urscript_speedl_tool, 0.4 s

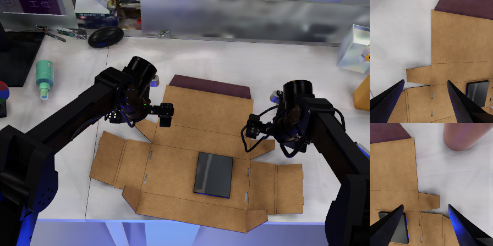R 280 799 436, -9 95 28, 97 15 -18, 87. L -41 800 478, 24 94 24, 97 -21 -16, 87. Camera 857, 6 86 51, 100 -7 0

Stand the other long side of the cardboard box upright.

speedl(in_tool([0.007, 0.002, 0.006, 0.01, 0.00, 0.00]), a=5) # right
rq_move(0) # right
speedl(in_tool([0.008, -0.006, 0.007, 0.02, 0.01, 0.00]), a=5) # left
rq_move(1) # left
